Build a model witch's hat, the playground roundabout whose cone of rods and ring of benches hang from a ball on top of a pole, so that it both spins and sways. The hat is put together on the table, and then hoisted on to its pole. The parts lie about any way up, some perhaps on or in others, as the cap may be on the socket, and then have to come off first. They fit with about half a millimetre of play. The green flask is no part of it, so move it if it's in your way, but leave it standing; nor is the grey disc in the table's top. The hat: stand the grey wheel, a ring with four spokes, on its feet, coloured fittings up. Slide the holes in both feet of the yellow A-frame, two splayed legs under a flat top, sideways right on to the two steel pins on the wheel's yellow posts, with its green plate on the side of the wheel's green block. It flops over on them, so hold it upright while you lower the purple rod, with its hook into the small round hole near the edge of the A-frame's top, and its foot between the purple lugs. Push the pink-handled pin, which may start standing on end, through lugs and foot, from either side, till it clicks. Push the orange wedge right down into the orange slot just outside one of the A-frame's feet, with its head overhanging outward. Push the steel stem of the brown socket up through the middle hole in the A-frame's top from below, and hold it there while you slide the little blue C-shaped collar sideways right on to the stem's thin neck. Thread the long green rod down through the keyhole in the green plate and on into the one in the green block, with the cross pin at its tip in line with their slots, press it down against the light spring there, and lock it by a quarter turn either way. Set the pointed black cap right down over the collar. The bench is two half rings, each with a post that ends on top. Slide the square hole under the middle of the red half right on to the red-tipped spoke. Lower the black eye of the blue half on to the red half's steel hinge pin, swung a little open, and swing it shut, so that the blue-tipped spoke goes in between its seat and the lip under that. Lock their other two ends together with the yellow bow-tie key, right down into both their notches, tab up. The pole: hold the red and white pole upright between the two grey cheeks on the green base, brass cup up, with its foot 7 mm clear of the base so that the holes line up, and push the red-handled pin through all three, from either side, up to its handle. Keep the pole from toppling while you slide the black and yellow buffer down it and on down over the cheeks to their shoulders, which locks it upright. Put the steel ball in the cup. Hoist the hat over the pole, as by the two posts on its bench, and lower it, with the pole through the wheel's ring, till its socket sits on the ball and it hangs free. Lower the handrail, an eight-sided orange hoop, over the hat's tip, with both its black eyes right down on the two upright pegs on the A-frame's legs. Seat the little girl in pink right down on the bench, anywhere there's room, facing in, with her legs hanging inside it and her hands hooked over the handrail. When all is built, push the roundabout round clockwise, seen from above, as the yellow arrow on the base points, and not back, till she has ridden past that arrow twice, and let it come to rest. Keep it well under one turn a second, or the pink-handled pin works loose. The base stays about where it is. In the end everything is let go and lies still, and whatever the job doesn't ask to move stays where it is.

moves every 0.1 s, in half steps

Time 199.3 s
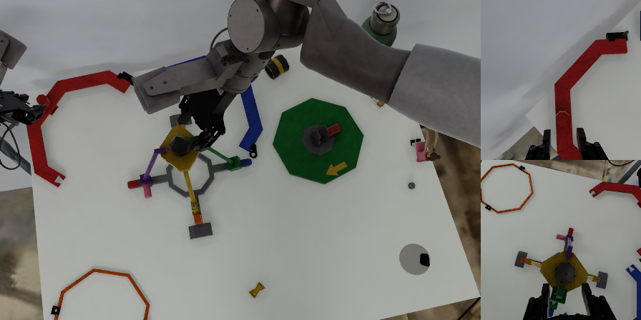C571 R480688323456587477454500589042e579620298 L398724352517585550587511452033e404640243

hold
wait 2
L502512509
L506522513
L508526512
L504522509
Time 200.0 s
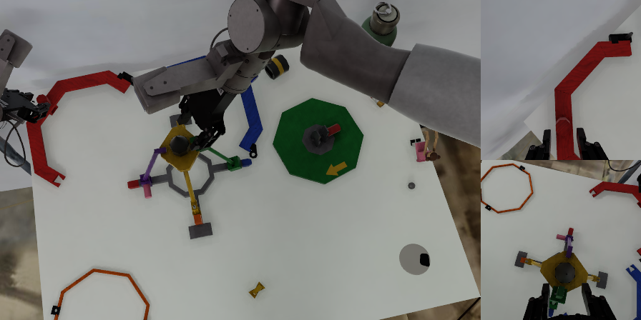C571 R480688323456587477454500589042e579620298 L399727355517585550587511452033e406642246

L502516509
L503516507
L503514507
L503514505500500498493
L503514505500500498493
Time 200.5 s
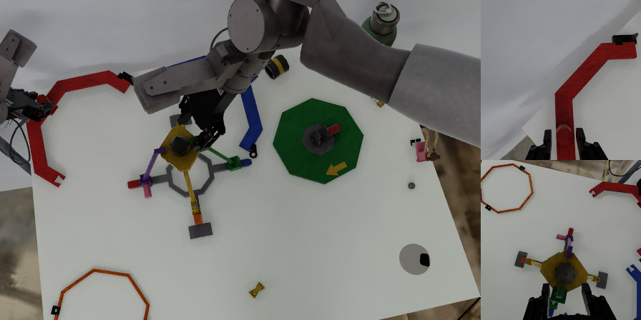C571 R480688323456587477454500589042e579620298 L400730356518584551587511452032e408644248

L502512502498500500495
L504508503
L502504502500500500473
L500504498500500500473
L498502498500500500481
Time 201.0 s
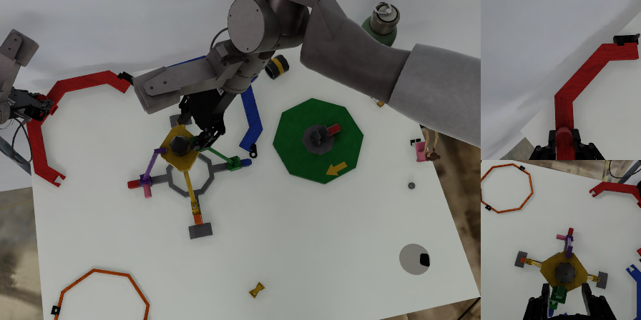C571 R480688323456587477454500589042e579620298 L400731357518584550587510452020e410645250

L498502498500500500481
L500502498500500500481
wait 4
R506488503 L500484500
R513476507 L500468500
R530492512499504504495 L518458483500490498490
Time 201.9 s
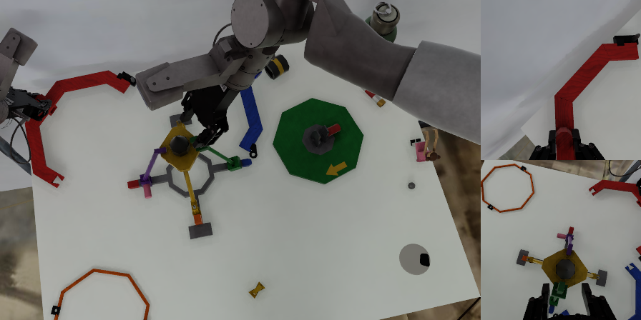C571 R482686324456587477455500589042e581620298 L400728356517585550588510454020e408643248

R542514514498508508495 L537460464500480498490
R533520508497506506500 L536474472501490496490
R528538501497506506500 L542482473501490496490
R528556501496510509500 L540490463501480496490
R535564501494510509500 L549494458501482496490
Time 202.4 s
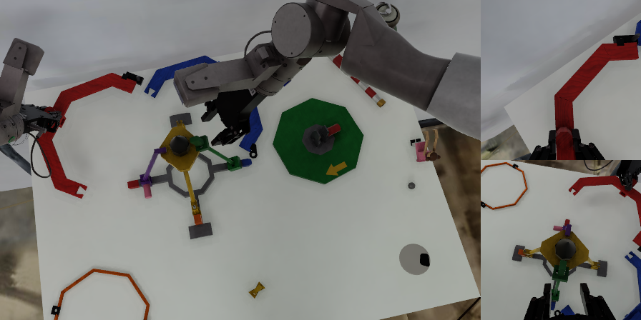C571 R490693326448583480461498592038e592625297 L408725347510585552595508469020e399640236

R535566499494510509500 L549496456501482496490
R535568499494510509500 L550498453499480496490e482524456
R537566499495508507500 L549498456499482496490e487526463
R535564501495508507500 L551498457501482494490
R536566501496510509500 L550496453501480496490
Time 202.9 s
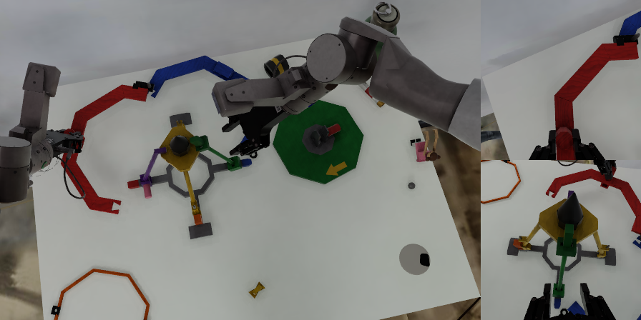C571 R498707327439577482469498595038e602634295 L419725335503585552599504487020e396645227

R535566501495510507500 L545498456499480496490
R537568499495510507500 L549496458499480496490
R536568503496510509500 L547496454501478496490
R538568501495510507500 L547498456501482496490
R517556497495508503500 L545500458499482496490
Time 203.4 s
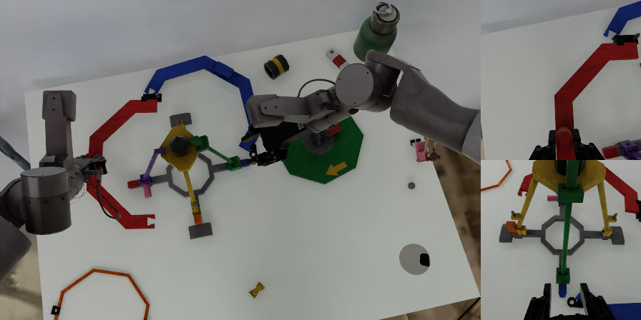C571 R505722327432572484477499597038e608642292 L430725323496586551600501507020e395647223

R500544498 L542498461500482498490
R493534495500502502500 L539496465500486498490e503520496
R493528497e496522499 L534498474501490496490e502518498
R495522495 L526506483501492496490
R493512497 L519512487500494498490
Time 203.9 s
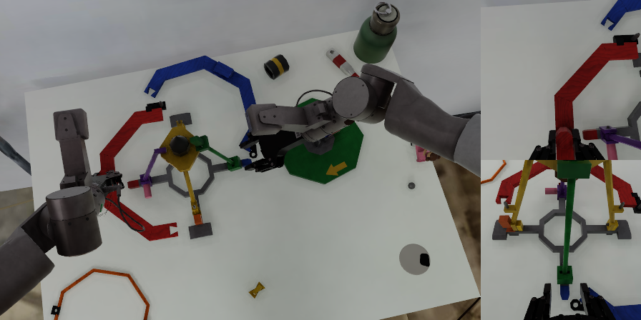C571 R504728327431571485479500598038e608646292 L437726316491586550598499519020e395650223

R494508499 L516512491500496500490
R496508501 L512510492500496500490
R496508501 L511508494500496498490
R498506502 L507506495
L504508499
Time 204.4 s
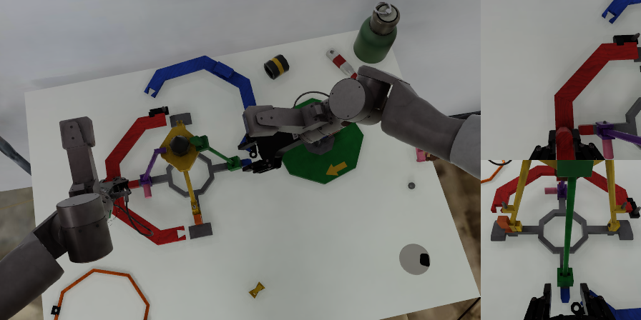C571 R503729327431571485479500598038e607647292 L439729313490586550598498522020e396651223

L502510502
L502514502
L502508502
hold
L501498504
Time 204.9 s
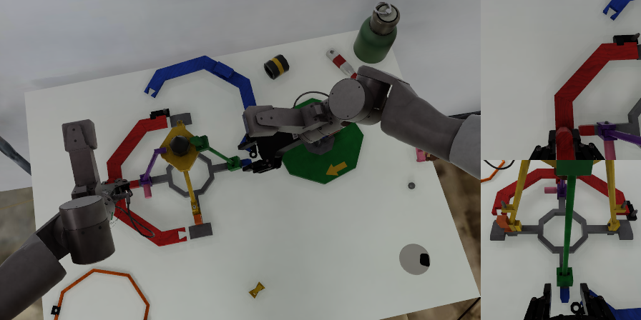C571 R503730327431571485479500598038e606647292 L439731313491586550598498522020e396652224

L501498504
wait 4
R491510496
R483518495
R481520492
R485516495
R489514496
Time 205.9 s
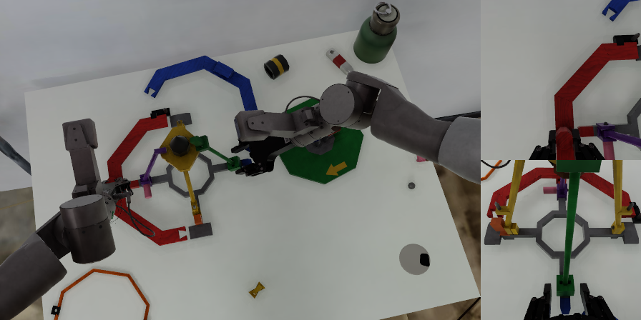C571 R499733326431571485479499598038e603649293 L440731314491586550598498522020e396652224

R491512496
R491512496
R491510496498500500492
R493510497498500500492
R494508499500500500495
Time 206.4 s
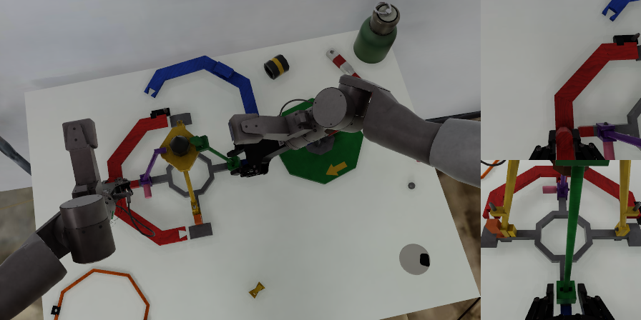C571 R497736325431571485479500598031e601651294 L440731314491586550598498522020e396652224

R496504497
R498502498500500500469
R500502498498500500469
R500502498498500500476
R500502498500500500476
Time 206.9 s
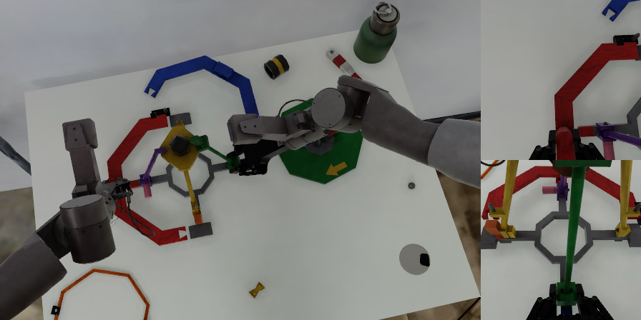C571 R497736325431571485479500598024e601651294 L440731314491586550598498522020e396652224

R500502498500500500476
hold
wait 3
L504500501
L510498502
L510500502
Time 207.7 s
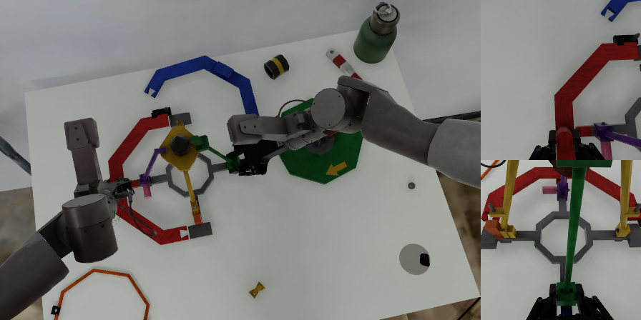C571 R496736325431571485479500598024e601651294 L440731314490586550598498522020e396652225

L508500502
L506500501
L504500501
L504500501
L504500501
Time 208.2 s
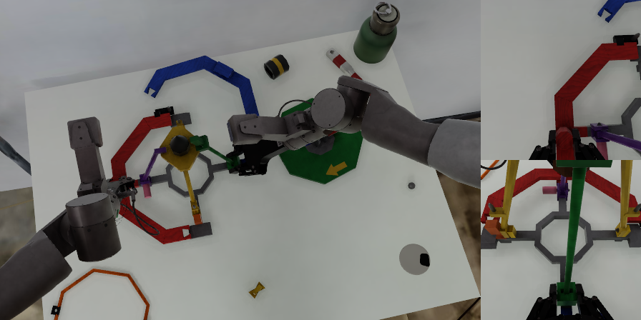C571 R496736325431571485479500598024e601651294 L441730314490586550598498522020e397653225

L506502501
L506502501
L510500500
L514500501
L518502501
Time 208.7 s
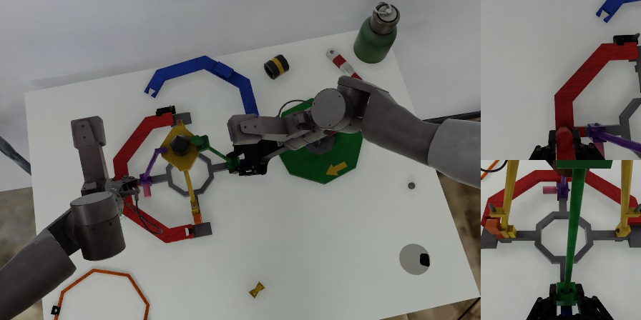C571 R496736325431571485479500598024e601651294 L443730315490586550598499522020e397653227

L518502503
L512502500e503492515
L508502500e502490513
L506500499
L506500499
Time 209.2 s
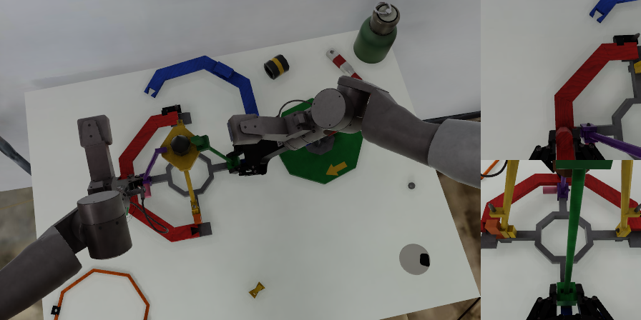C571 R496736325431570485479500598024e601651294 L445730315490586550598498522020e398652229

L506502499
L506502501
L506502499
L502500498
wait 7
R500500500500500500514 L502502498498500500514
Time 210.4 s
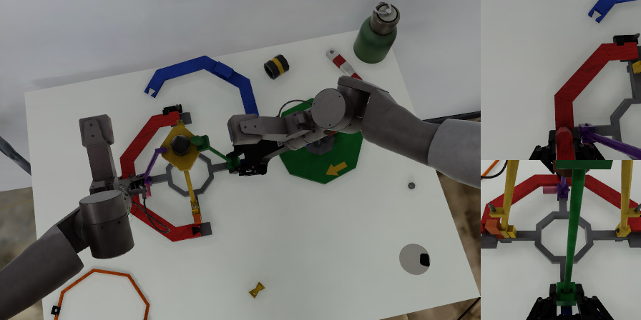C571 R496736325431570485479500598024e601651294 L446730315490586550598498522020e398652230

R500500500500500500507 L502502500498500500508
R500500500500500500505 L502500502500500500506
R497494504
R497494504
R497494504
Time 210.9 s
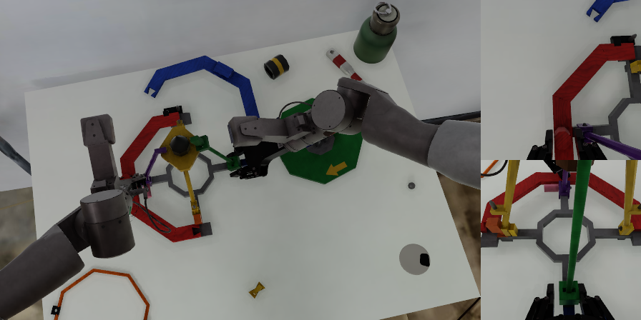C571 R497737325431571485479500598030e601651294 L447730315491586550598498522028e398652230

R497494504
R501494504 L499496496
R506492503 L501492494
R514484503500500500505 L502482490500500500504
R520480504500500500505 L502476488
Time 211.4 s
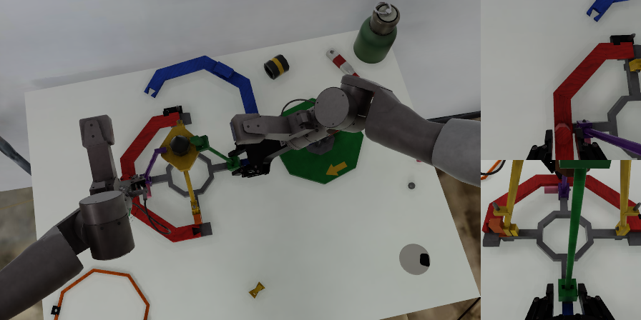C571 R498735325431571485479500598032e602650293 L447729314490586549598498522028e398652229

R525474507 L503468484
R527472507 L504466480
R521478508 L503472486
R513486507 L502482490
R506494501 L501492496
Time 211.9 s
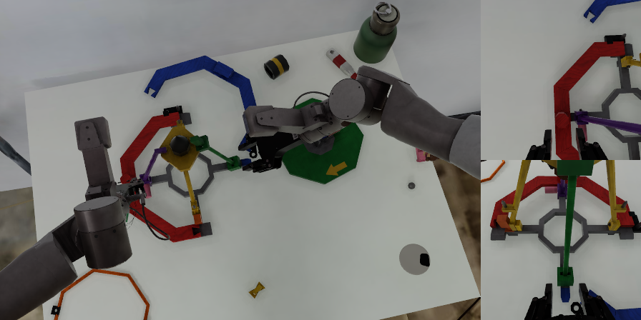C571 R503730327431571485479500598035e607647292 L447723311490586549598498522031e396650227

Le500488502
Le499488504
hold
hold
hold
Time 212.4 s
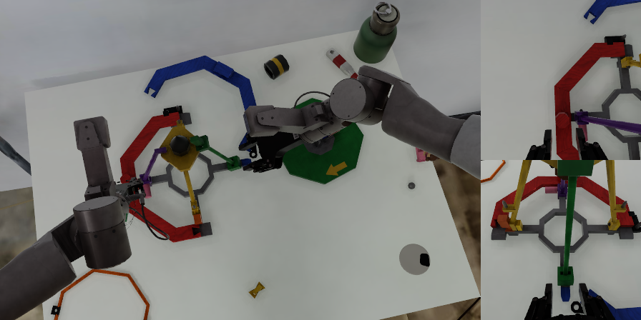C571 R503729327431571485479500598035e607647292 L447722311490586550598498522031e396648227

hold
R512496502 L501486506499506504500
R524492505 L499470516498510508500
R546482513 L497434538499518514509
R566478517 L496408552501524518509
R581474522 L500390565504532523506
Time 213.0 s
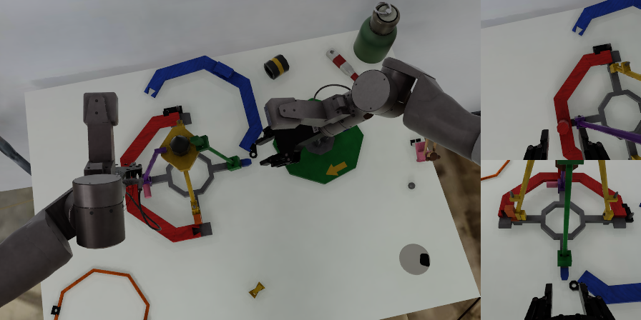C571 R513725329431570485478500598035e613644289 L447710317489587549599510506039e398643232

R586472520 L501388567503536527500
R587470523 L512404565500542531500
R587470523 L521420563499546535500
R575476523 L528444554499550535500e532442545
R561482520e526502479 L531460551499550536500e533446541
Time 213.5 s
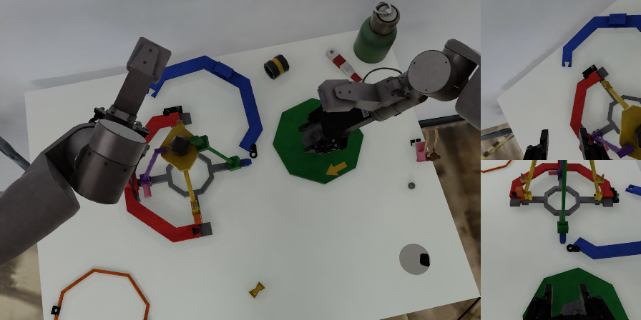C571 R533718333431571485478500598035e622641283 L452691332486583554586537466039e404631243

R539490511e517506485 L529474542497550538500
R525494509 L537482540497550536500
R512500502 L540490534497550536500
R506502503 L536490533496550540500e552408526
L534496533496550540500e563406524
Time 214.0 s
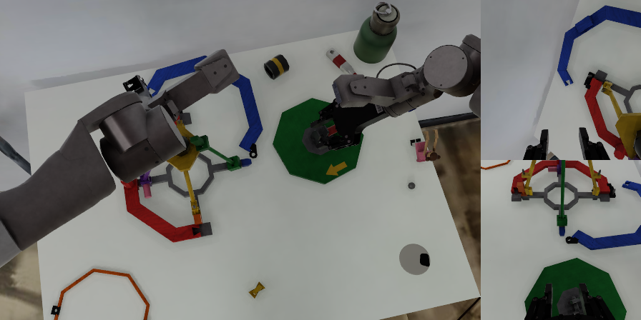C571 R537717334431571485479500598035e625641281 L462688340485580558551556435039e413618251

L534494535498550540500
L532496533498550540500
L534494535498550540500
L532496535496550540500
L534498535497550538500
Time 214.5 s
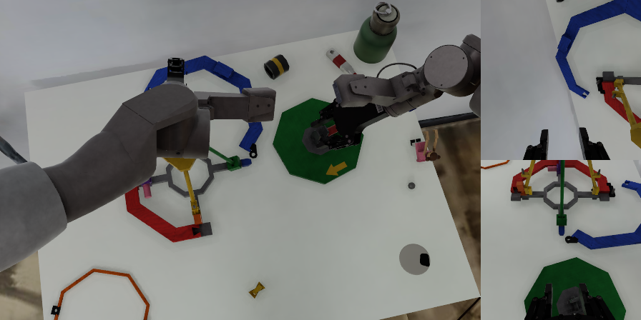C571 R537717334431571485479500598035e625641281 L474688349488577563489562422039e432600256

L534502533499550538500
L537506531499550538500e541498518
L539516528499550538500e530514522
L546526525497548536500
L552544516495550536500
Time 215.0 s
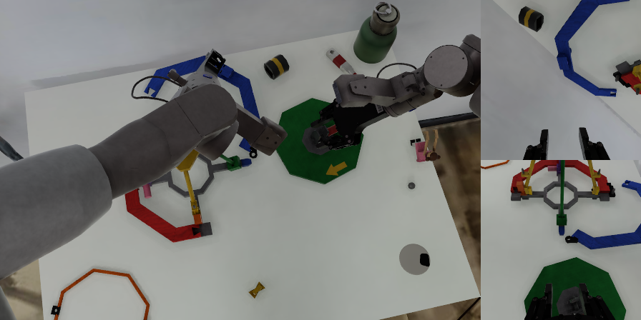C571 R537717334431571485479500598035e625641281 L486692356493575566437548439039e445599261

L550552516497550536500e533534531
L550576504496544534500e523556537
L558596493495538528500
L562612483495536526500
L556616482497534524500e532582535
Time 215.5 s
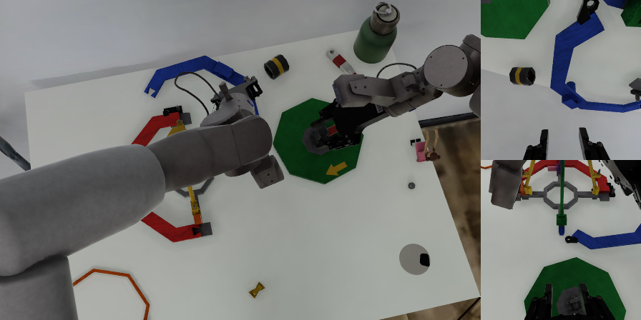C571 R537717334431571485479500598035e625641281 L500712357497574567408524469039e455610268

L538600495497524518500e510590531
L526586505495512507500
L511550518499506504500
L503532517e492548509
L498512512e483534503
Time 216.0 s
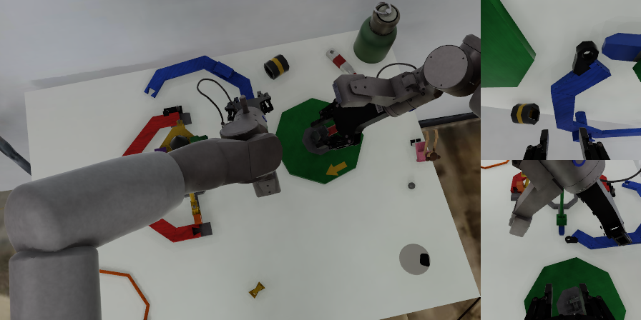C571 R537717334431571485479500598035e625641281 L504727358498575566404517478039e457625273

L498508502
hold
L497498504
L497498504
hold
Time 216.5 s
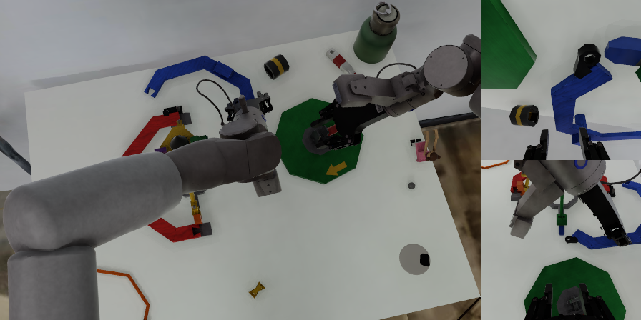C571 R537717334431571485479500598035e625641281 L504728359498575566404518477039e455628273

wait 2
L498510510
L497520516
L499522516e491542502
L502520513e485546501
L500518508
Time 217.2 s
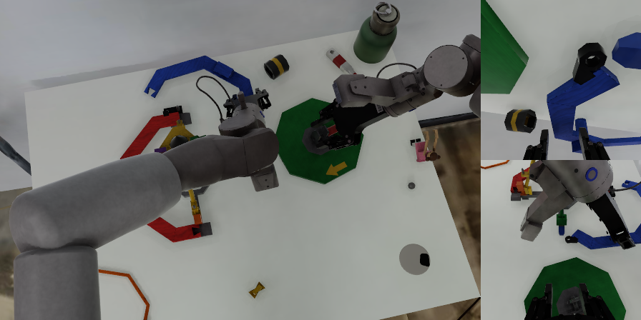C571 R537717334431571485479500598035e625641281 L504731362498575566404517477039e454634273

L501514506
L500510508
L504510509500500500493e490538498
L505512507500500500493e486542497
L502514500497496495495
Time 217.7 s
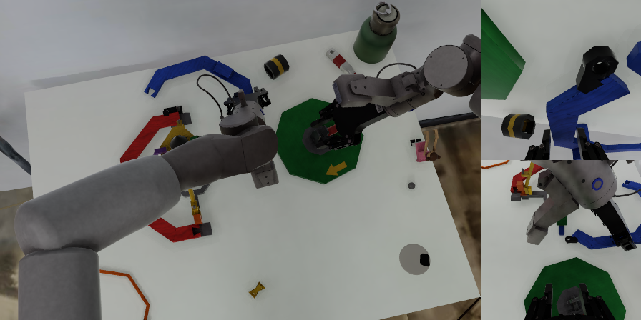C571 R537717334431571485479500598035e625641281 L504734364498575566404518477034e453640273

L502508500
L500502502500500500467
L502500500500500500467
L502500498500500500475e496508499
L502500500500500500475e496508499
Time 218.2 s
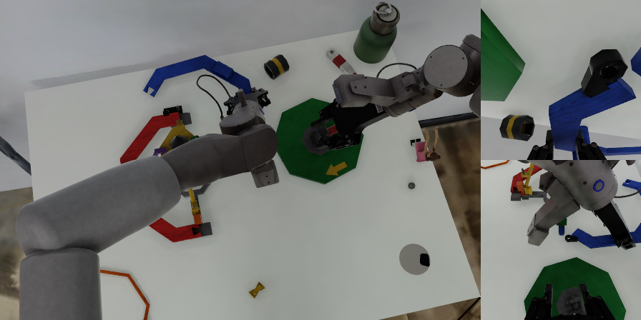C571 R537717334431571485479500598035e625641281 L503734365498575566405518476026e453642273

L502502498500500500475
hold
hold
hold
hold
hold
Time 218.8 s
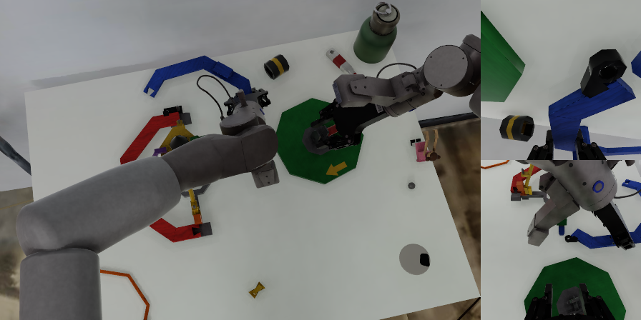C571 R537717334431571485479500598035e625641281 L503734365497575566404517476026e453642273

hold
R496496499506496503500 L500482500
R490492498513490507500 L500464500
R480484496526480511505 L498424498500498498490
R474480495535474517505 L496396491e455452491
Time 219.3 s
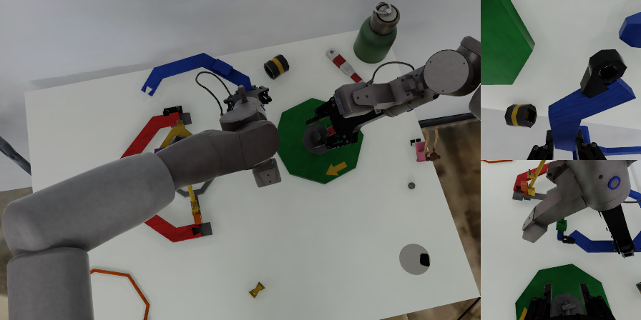C571 R534715335428568488469484594038e625642281 L503726363497576565405517475026e449637273

R469476492541468520500 L496372487500498498490e447446488
R469476490545466521500 L499368482499498496490
R467472490545466521500 L501362482499498494490
R469474492545466521500 L497360481
R467474492545466521500 L496360481501498496490
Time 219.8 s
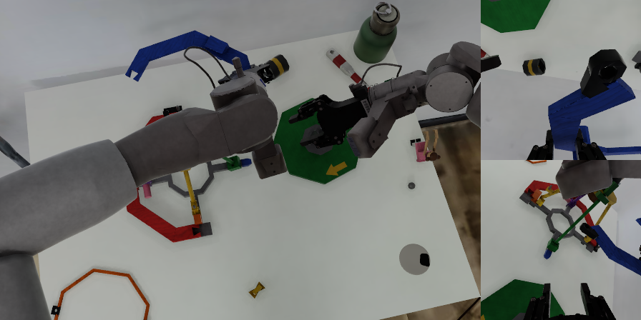C571 R526708333419558491451442565039e626643280 L502695357497578563406519473026e440622268

R465476491545466521500 L498362479499498496490e476446477
R467474494545466521500 L497362481497494493490e484448479
R466474496543468520500e489530506 L500364480496490491490
R466474496543468520500e485538505 L500366480489484484490
R465474493545466523500 L498370479482478476490
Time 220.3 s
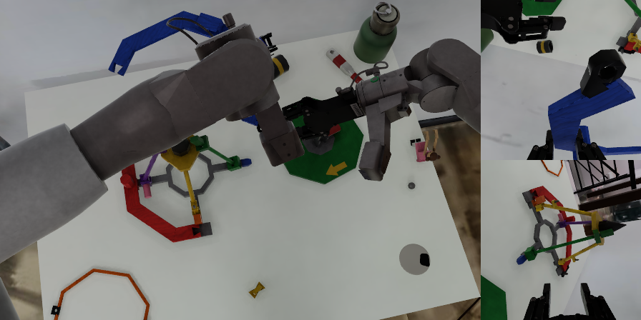C571 R518702331413547486451415517039e622649282 L502664349499584554411524462026e437609263

R465474493545466523500 L497390483475470469490e518450483
R464474495543468522500 L501410484472466464490e523456486
R458486494532476516500 L498434491470466464490
R453498491520484512500 L500454492469466461490
R461504491511492506500e481498515 L497472495469466461490
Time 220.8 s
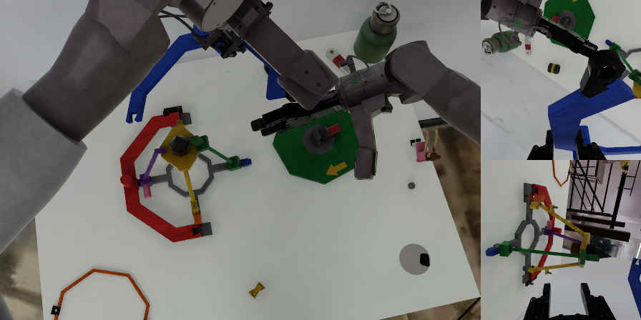C571 R508698330411540479464409481039e616657284 L504648343519594529436534431026e440601261

R472508495e490486512 L492480498469468461490
R489504496 L492490500469470457490
R494498497 L490496500471470458490
L490506498472470454490
L493510497473472450490
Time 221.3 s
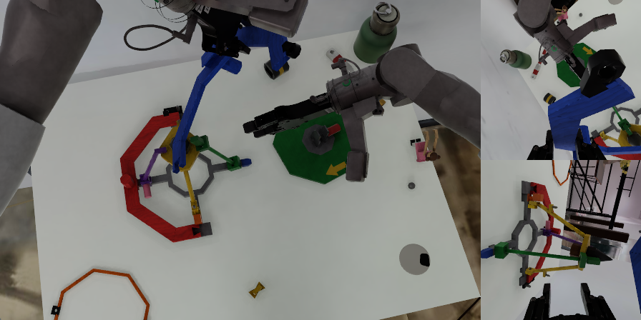C571 R506699329411540479464409480039e615656285 L504646342546588514467532411026e437602260

Re498478508 L491518496473476448490
Re500474508 L488524498476476446490
L480536500480476445490e421566477
L474546499482478444490e422576471
L460568505486478446490
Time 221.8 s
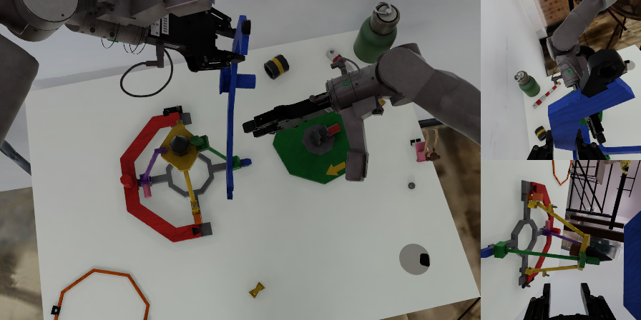C571 R506699329411540479464409480039e615653286 L501653342583554514503521402026e418620255

L456582508488480447490
Re498476508 L449594511491482451490
Re498476508 L442602515493482454490
L448590515495484460490
L455576514498486469490e499586485
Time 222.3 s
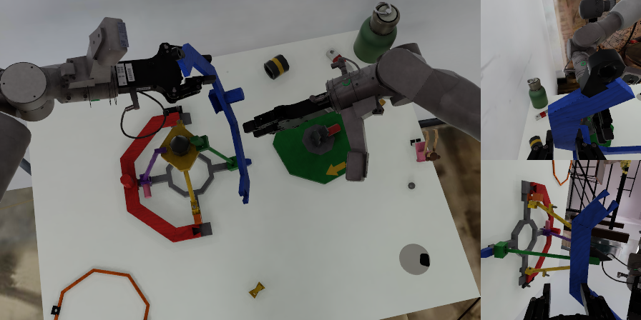C571 R506699329411540479464409480039e615650287 L490672345595521524522511403026e409642250

L471546511499490482490e502560490
L480528508500494488490
Re497482506 L491508504501498494490
Re497484506 L497504504
hold
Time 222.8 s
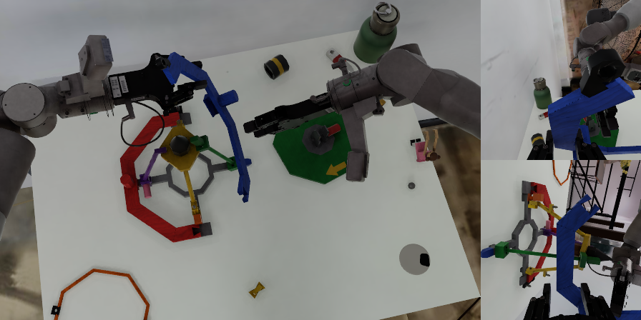C571 R506699329411540480464409480039e615648287 L486679346595512528527509404026e410651249

hold
hold
hold
hold
hold
hold
